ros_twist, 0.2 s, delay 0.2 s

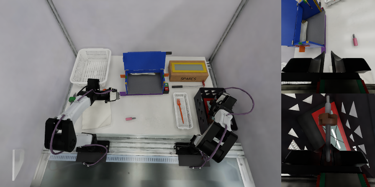R 227 -458 56, 54 -24 -81, -40 -92 0, 17. L 290 161 137, 27 -83 -48, -91 -6 -41, 20. Camera -171 2 960, 51 2 -86, 3 -100 0

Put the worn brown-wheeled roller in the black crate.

right_twist: {linear: {x: 0.001, y: 0.002, z: -0.022}, angular: {x: 0.00, y: 0.00, z: 0.00}}
right_gripper: {position: 0.000}
left_twist: {linear: {x: 0.000, y: 0.000, z: 0.000}, angular: {x: 0.00, y: 0.00, z: 0.00}}
left_gripper: {position: 0.020}
